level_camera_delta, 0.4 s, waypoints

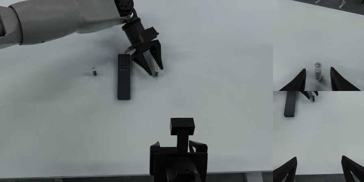R 83 650 153, -1 74 67, 100 1 1, 69. L 54 777 417, 47 37 -80, -86 0 -51, 37. Camera 805, 0 91 41, 100 0 0

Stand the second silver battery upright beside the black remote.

R500500500500500499501 L495485510500500501501
